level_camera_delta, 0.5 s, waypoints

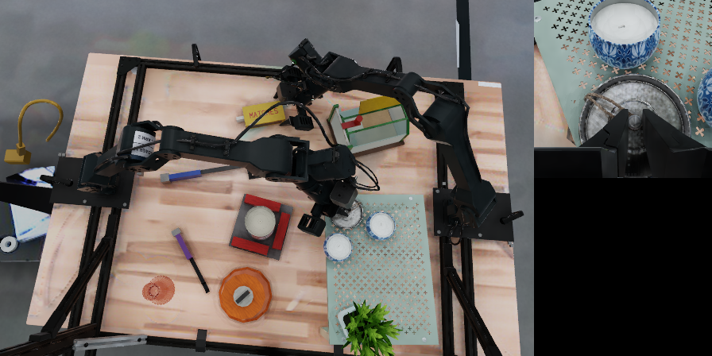R 43 984 451, -60 79 -11, 19 1 -98, 79. L 175 828 140, 63 69 -35, -48 0 -88, 9. Camera 1005, 1 97 25, 100 -1 0

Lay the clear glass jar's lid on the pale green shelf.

R500500500500500500501 L500506500500500500491
